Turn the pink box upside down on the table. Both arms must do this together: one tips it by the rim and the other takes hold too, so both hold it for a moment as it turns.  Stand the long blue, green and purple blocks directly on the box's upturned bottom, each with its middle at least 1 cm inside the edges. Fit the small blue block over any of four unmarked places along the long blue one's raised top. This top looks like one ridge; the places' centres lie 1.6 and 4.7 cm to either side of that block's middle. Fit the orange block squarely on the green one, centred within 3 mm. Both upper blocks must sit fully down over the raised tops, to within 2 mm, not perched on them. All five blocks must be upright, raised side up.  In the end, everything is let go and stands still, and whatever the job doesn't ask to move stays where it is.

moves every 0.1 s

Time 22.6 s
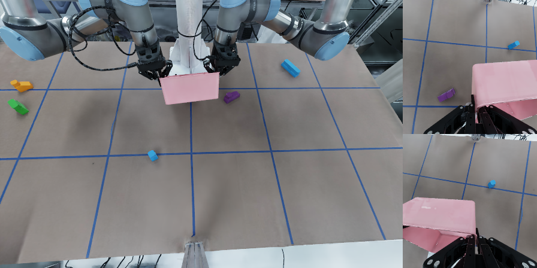C565 R463639368510599490403508476004 L520645381494599487401492490004

hold
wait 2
R500498495497500500496 L502497493497500500495
R501495490495500500496 L503494488495500499495
R502493485493500499496 L504491483494500499495
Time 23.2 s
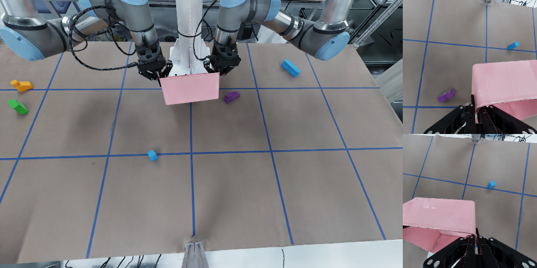C565 R464639367510599489403507476004 L520645380494599486401492490004

R503491482492500499496 L505490480493500498495
R504490480492500499496 L505488478492500498495
R504490480492500499496 L505488478492499498495
R504490479492500498496 L505488477491499498495
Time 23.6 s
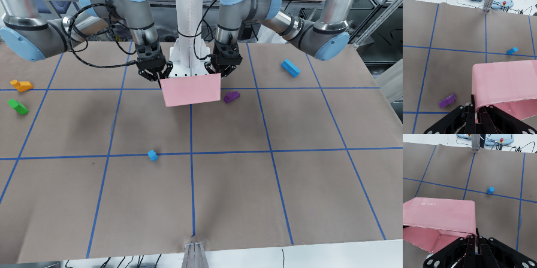C565 R465637363511598482403507475004 L522643375496598480401494490004

R504490478492500498496 L505488476491499499495
R504491478492500498496 L505489476491500499495
R504491477491500498496 L505489476491500499495
R504491477491500498496 L505490476491500498495
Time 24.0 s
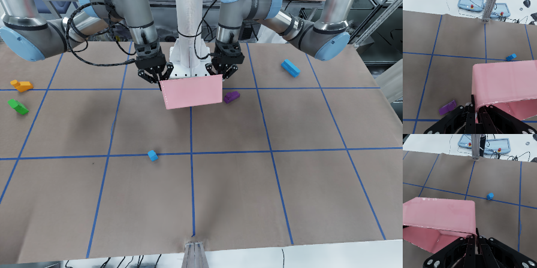C565 R466635358513596476404507475004 L523641370497596473401494490004

R504492477491500498496 L505490476491500498495
R504492477491500498496 L505490476491500498495
R504492476491500498496 L505491475491500498495
R504493477491500498496 L505492476491500499495
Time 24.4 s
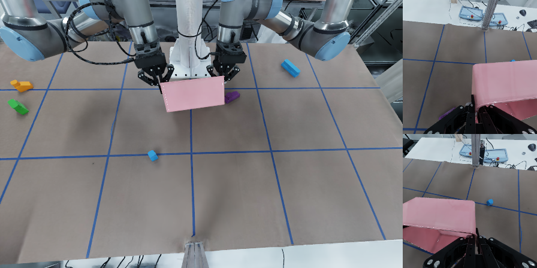C565 R467633353515594469404506474004 L524639364499594466401495491004

R504493476491500498496 L505492475491499499495
R504494476491500498496 L505492475491499499495
R504495477492499499496 L505493476492499499495
R504495477492499499496 L505493475492500498495
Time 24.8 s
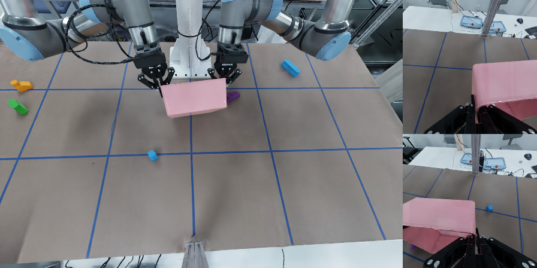C565 R468631347516591462404506473004 L525637359500591459401496490004

R504496477492499499496 L505494475492500498495
R504496477492500498496 L505494475492500498495
R504496476491500498496 L505494475491500498495
R504496476491500498496 L505495475491500499495
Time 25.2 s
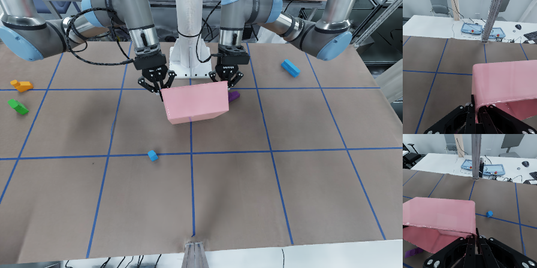C565 R469630342517588456404505472004 L527636353502589453401497490004

R504497477492500498496 L505496475492500499495
R504497476492500498496 L505496475492500499495
R504498476492500498496 L505496475492500499495
R504498476492500498496 L505496475492500499495
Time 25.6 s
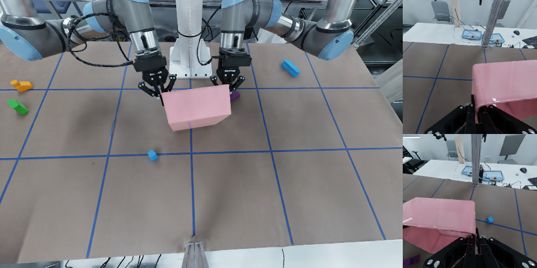C565 R471630336519585450404505472004 L528636347503585448400497491004

R504499476492500498496 L505497475492500499495
R504499476493500499496 L505497475492500499495
R503499476493500499496 L505497475493499499495
R503500476493500499496 L505498475493499498495
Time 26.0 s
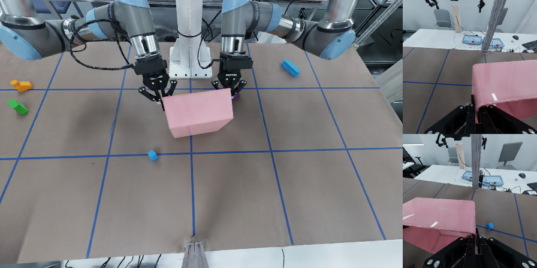C565 R472630331520581445404504471004 L529635342504582443400498491004

R504500476493500499496 L505498474493499498495
R504500476493500499496 L505498475493500498495
R504500476493500498496 L505498474493500499495
R504500476493500498496 L506498474492500499495
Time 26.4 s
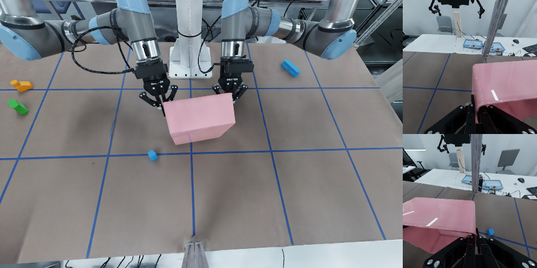C565 R473630325521578441404504471004 L530635336505578438400499490004

R504500476493500498496 L506498475493500499495
R505500476493500498496 L506499475493500499495
R505500476493500499496 L506499475493500499495
R504501476493500499496 L506499475493500499495
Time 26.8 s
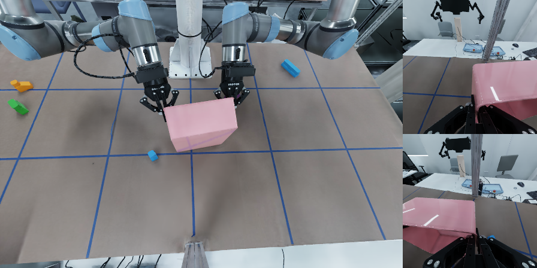C565 R474630320522574437404503471004 L531635330506575434400499490004

R504501476493500499496 L506499475493500499495
R504501475493500499496 L505499475493500499495
R504500476494500499496 L505499475493499499495
R504500475494500499496 L505498475493499499495
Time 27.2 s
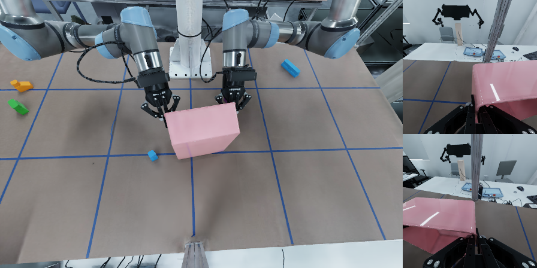C565 R475631314523570433405503470004 L533636324507571430400500490004

R504499475494500499496 L505497475493499499495
R504498476493500498496 L505496475493500498495
R504497476493500498496 L505496475493500498495
R504497476493500498496 L505495475493500498495
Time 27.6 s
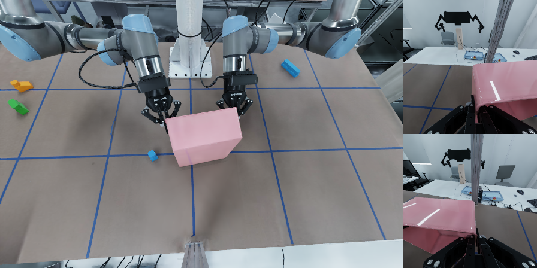C565 R476631309524567429405502470004 L534635319508567426401500490004

R504497476493499498496 L505495475493500499495
R504496476493499499496 L506495475493500499495
R504496475492500499496 L506495475492500499495
R504497476492500499496 L506495475492500499495
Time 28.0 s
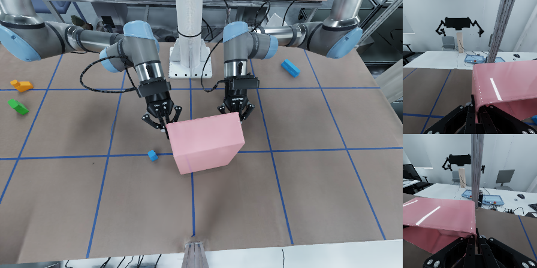C565 R478630303525562426405502469004 L535635313509562422401501490004

R504498475491500498496 L506496475491500498495
R504498475489500498496 L506496474489499498495
R504499476489500497496 L505496475489499498495
R501500487486500497496 L503498486486499497495
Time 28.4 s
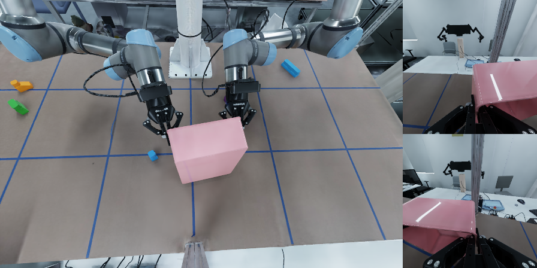C565 R479629298526555421405501469004 L536634307510556418401502489004

R499502499483500496496 L501499497483499496495
R496504510484500497496 L498501508484500496495
R495506517486500497496 L497503516486500497495
R494505520489500498496 L496502519489500498495
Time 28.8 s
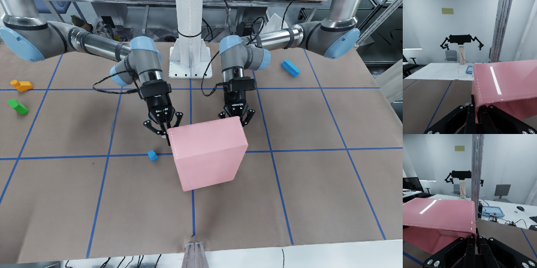C565 R479630299528544415405499469004 L536634308512544411401503488004

R494505522491500498496 L495503521491500498495
R493505523492500498496 L495503521492500498495
R493504523493500498496 L495502521492500499495
R494504522493500499496 L495502521493500499495
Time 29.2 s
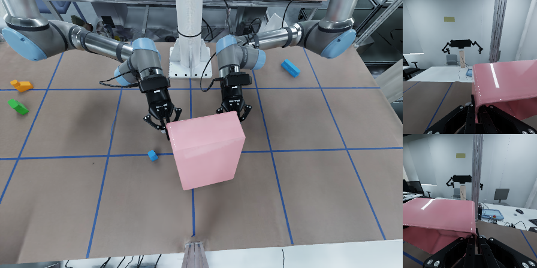C565 R477631304529537412405499469004 L535635313513538408401504488004

R494504521493500499496 L496502520493500499495
R495504520493500499496 L496501518493500499495
R495504518494500499496 L496501516494500499495
R495504516495500499496 L497501515495500499495
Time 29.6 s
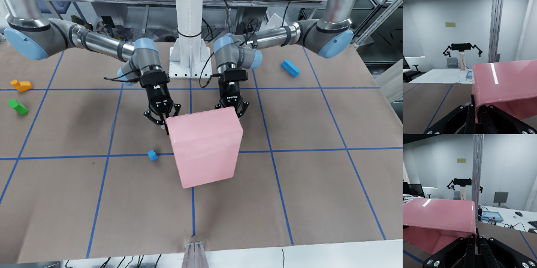C565 R477632308529532410405498469004 L534636317513532406401504488004

R496504515495500499496 L497502514495500499495
R496504514496500499496 L497502512496500499495
R496504513496500499496 L497501511496500499495
R496504511496500499496 L498502510496500499495
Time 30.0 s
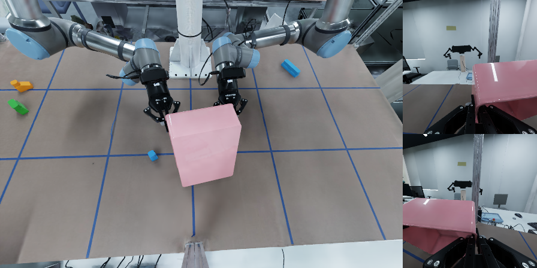C565 R476632312529528409405497469004 L534637321513529405401505488004

R497504510497500499496 L498502509496500500495
R497503509 L499501508497500500495
R498503508498500500496 L499501507
R498503507 L499501506498500500495
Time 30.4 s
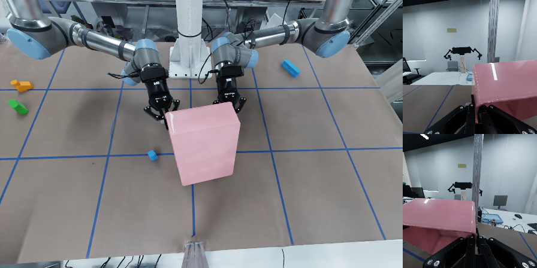C565 R475633314530526408405497469004 L533637323513526404401504487004

R498503506498500500496 L499501506
R498503506 L499501505498500499495
R498503506498500500496 L499501505
R497503505 L499501504498500499495
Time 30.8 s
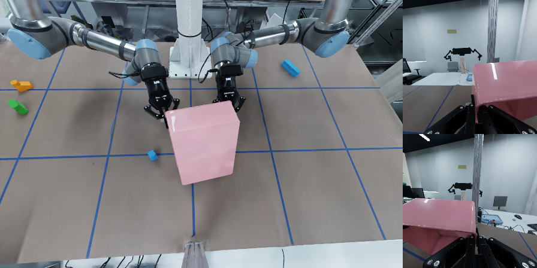C565 R475633315530525408405497469004 L533637324513525404401505487004

R498503505498500500496 L499501504
R498503505 L499501504
R498503505 L499501504498500500495
R498503505498500500496 L499501504
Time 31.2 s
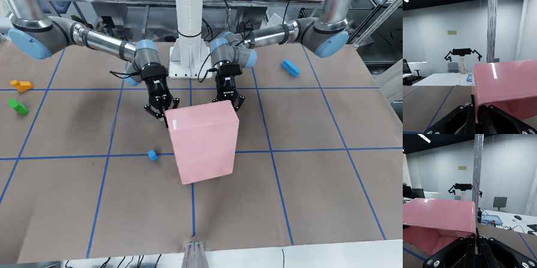C565 R475634316530523407405497469004 L533638325514524404401505487004

R498503504 L499501504
R498502504 L499500503
R498502504 L499500503498500500495
R498502504499500500496 L499500503
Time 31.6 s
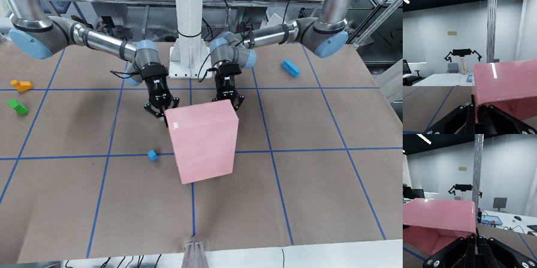C565 R475634317530522407405497469004 L532638326514523404401505487004

R498503504 L499500503
R498503504 L499500503
R499502503 L500500502
R499502502
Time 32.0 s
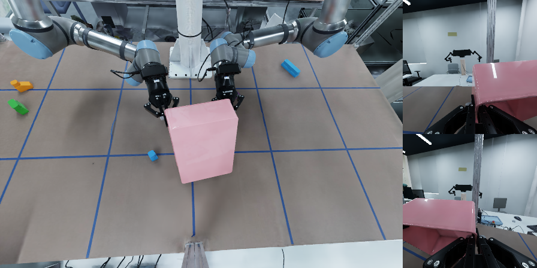C565 R475634318530521407405497469004 L532638326514522403401505487004

R499502502
R499502501
R499502501
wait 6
L500500500499500500539
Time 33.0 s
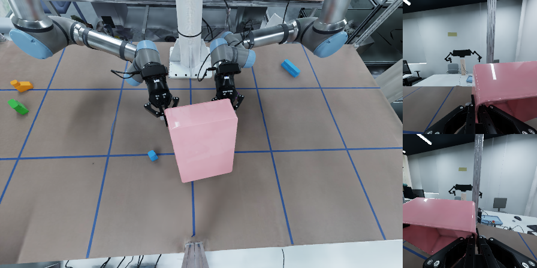C565 R474635318530522407405496469004 L532638327513522403401505487004

L500500500499500500539
L500500500499500500539
L500501500500500500539
L500502500500500499524
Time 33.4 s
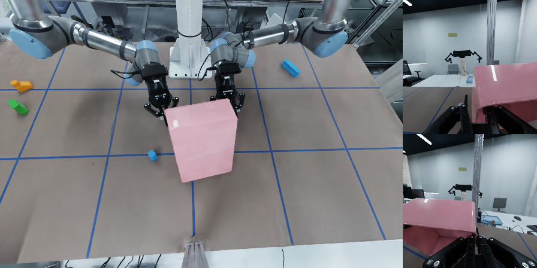C565 R474635318530521407405496469004 L532637326514521403401504487039

L500502500501500499509
L500502500
hold
hold
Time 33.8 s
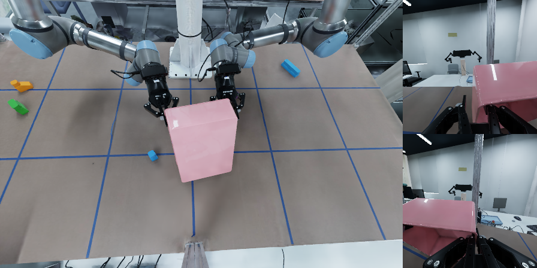C565 R474635318530521407405496469004 L532638327514521403401505487043

hold
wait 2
L499498500
L499497506
L498496511
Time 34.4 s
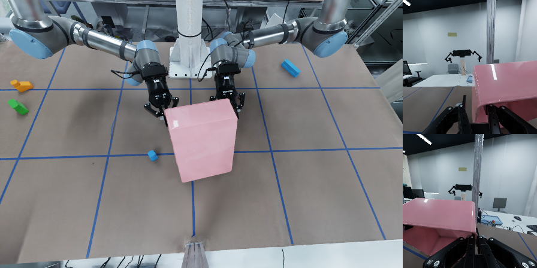C565 R474635318530521407405496469004 L532638327514522403401505487043

L498496517
L498497520
L499497522
L499496523
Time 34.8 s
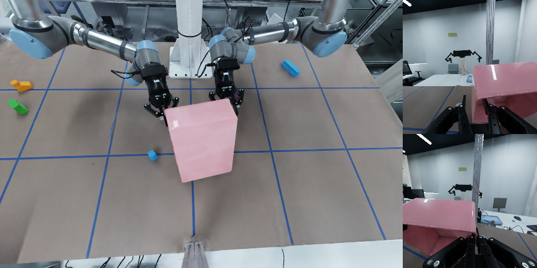C565 R474635318530521407405496469004 L532637331514521403401505487043

L500496524
L500496523
L502496523
L504496523501500501500
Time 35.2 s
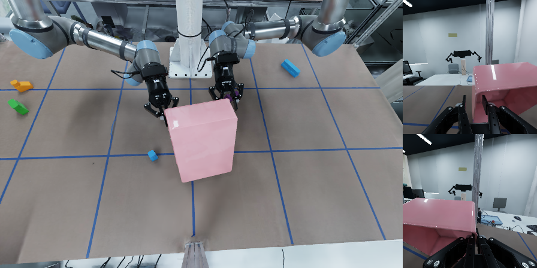C565 R474635318530521407405496469004 L532635337514521403401505487043

L505495523
L506495522502500501500
L509495520503500501500
L513495519504500501500
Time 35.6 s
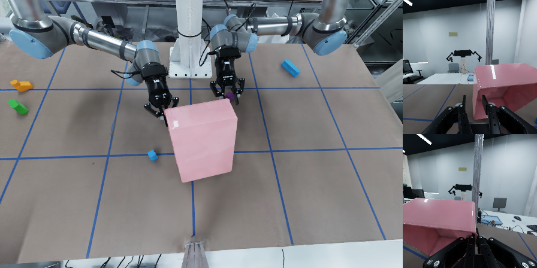C565 R474635318530522407405496469004 L533634342514523404401504487043

L516495517505500501500
L516495516505500501500
R499501504497500499496 L518495513506500501500
R498503509496501499496 L520495511506499501500
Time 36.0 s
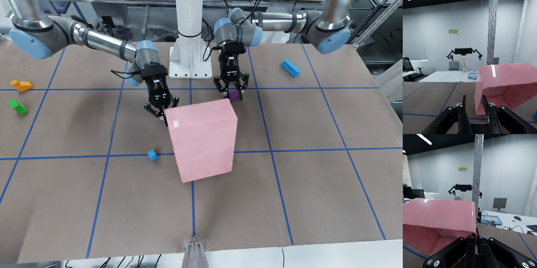C565 R474635318530521407405496469004 L537632345513527405401504487043

R497504514494501498496 L521495510507499501500
R497505518493501498496 L521496509507499501500
R496507519493500498496 L522495507507499501500
R496508520493500498496 L523495506507499501500
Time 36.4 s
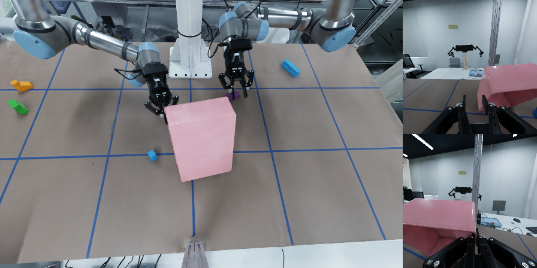C565 R474636322529516406405496470004 L542631348514533407401504487043

R495509521492500498496 L524494505507500501500
R495509520493501499496 L523495504507500501500
R495509520493501499496 L523494504508500501500
R496510520493501499496 L523494503508499502500
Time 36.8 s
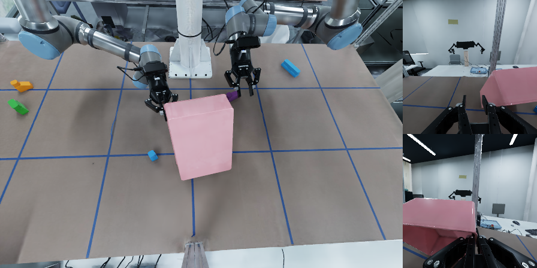C565 R472638326529509405405495470004 L547630349513539409401504487043

R496510520492501498496 L524494503508499502500
R496510519492501498496 L524495503508499501500
R496511519492501498496 L524495503508499501500
R496511519492501498496 L524494503508499501500
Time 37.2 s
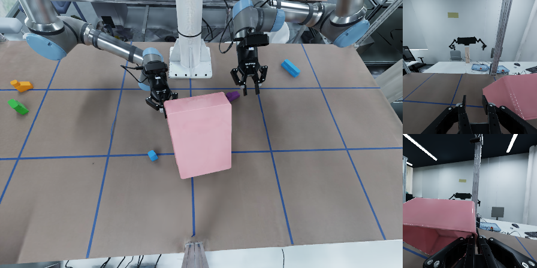C565 R471640331529503404404494471004 L552628349514545412401503486043

R496512520492500498496 L524494503508499501500
R496512519492500498496 L523494503508500502500
R496512518496500499540 L523494503508500502500
R497513516499501499540 L523494503508500502500
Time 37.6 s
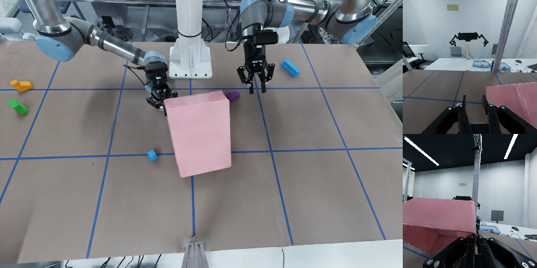C565 R471643335529497404404494472004 L558627350513551415401503486043

R498514516502501500540 L524494504509499502500
R498514514503501500540 L523494503508499501500
R499515515504501501540 L518496503506499501500
R499516516505501501540 L512497502504500500500
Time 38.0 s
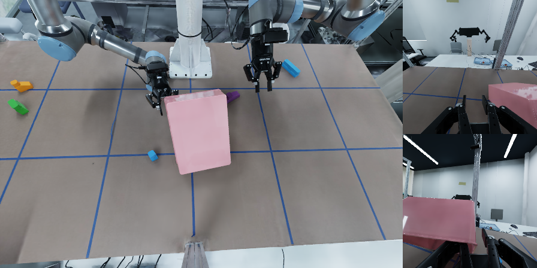C565 R470647338528499404404494472042 L563625351513557419401502486043

R499516517506501501540 L508499501
R500517518506501500540 L504500500
R501517518506501500540 L503500500
R501517518506501500531
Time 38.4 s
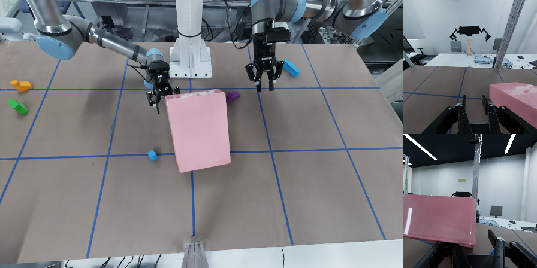C565 R470651342527504404404495473077 L564625351513558420401503486043

R502518517506501500516
R502518517507501501505
R502518517507501501500
R502518517507502501500
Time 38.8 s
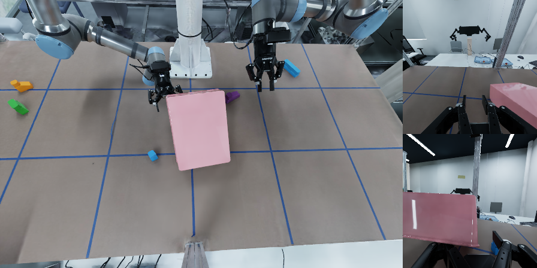C565 R471655346526509404404495473087 L564625351513558420401503486043

R502519516507502501500
R502519516506502500500
R502519515506501500500
R501520515506501500500
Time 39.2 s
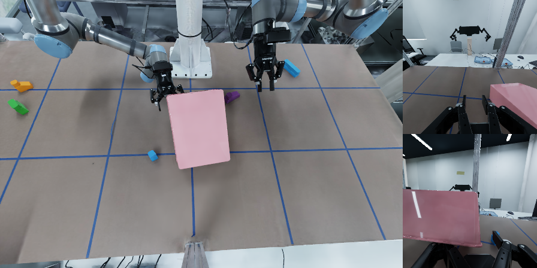C565 R472660350525514404403496474087 L564625351513558420401503486043

R501519515506501501500
R500520515506501501500
R499520514506501501500
R499520514506501501500
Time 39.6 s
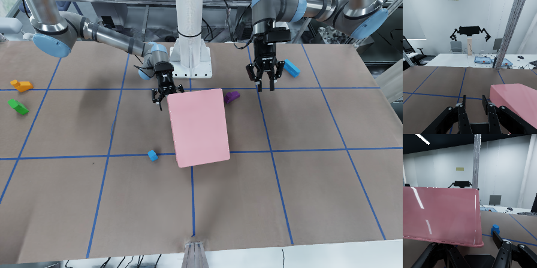C565 R472665353524519405403497475087 L564625351513558419401503486043

R498521513506501500500
R498521513506501500500
R498521513506501500500
R497521512506501500500
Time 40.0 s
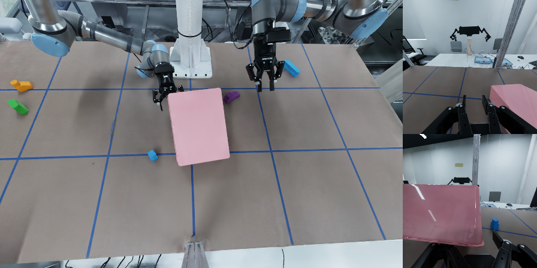C565 R471670356523524406403497476087 L564625351513558419401503486043

R497521512506501501500
R497521512506501501500
R497522512506501501500
R497522511507501501500
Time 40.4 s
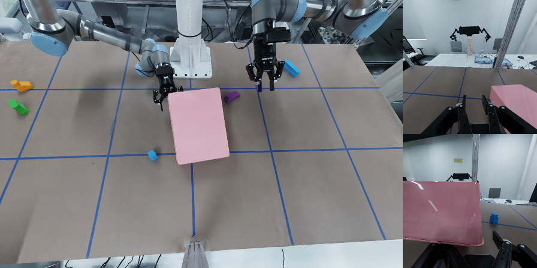C565 R471675358522529407403498476087 L564625351513558419401503486043

R498522511506501500500
R498522511506501500500
R498522511506501500500
R498522510506501500500
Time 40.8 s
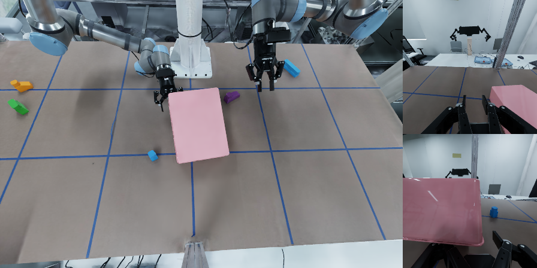C565 R470681361521534408403499477087 L564625351513558420401503486043

R498522510506501501500
R498522510506501501500
R498522509506501501500
R498522509506501501500
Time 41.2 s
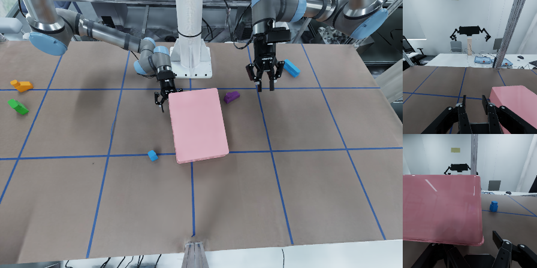C565 R470686363520539410402499478087 L564625351513558420401503486043

R498523509507501500500
R498523508507501500500
R497523510506501500500
R497522512506501501500
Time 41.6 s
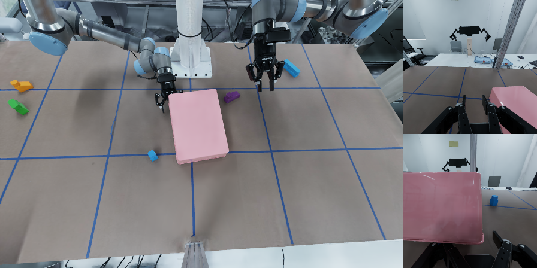C565 R469692365519544412402500479087 L564625351513558420401503486043

R497518512504501501500
R496513515503501501500
R496508518
R495505521
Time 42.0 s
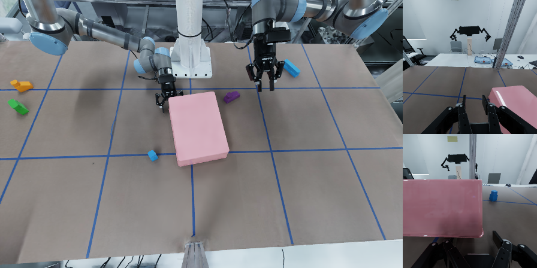C565 R468695368518547413402500480087 L564625351513558420401503486043

R495501523
R495500524
R495499524
R495498524
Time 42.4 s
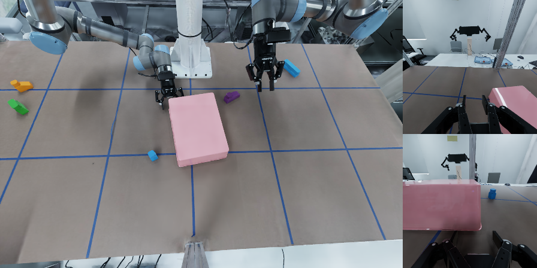C565 R467696373518547414402500480087 L564625351513558420401503486043

R495497525501500500500
R495497524
R496492522505499501500
R496488520509499501500
